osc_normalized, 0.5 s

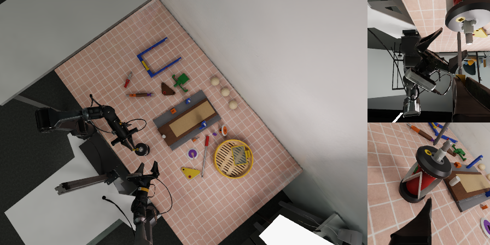R 172 -92 119, 67 60 -44, 74 -44 51, 86. L 171 20 209, -12 -86 -49, 99 -14 1, 9. Camera 341 -178 1400, 9 11 -99, 78 -63 0

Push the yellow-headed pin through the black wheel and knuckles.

[-0.004, -0.001, 0.000, 0.000, 0.000, 0.000, -0.72, -0.002, 0.001, 0.000, -0.002, -0.002, 0.006, 1.00]
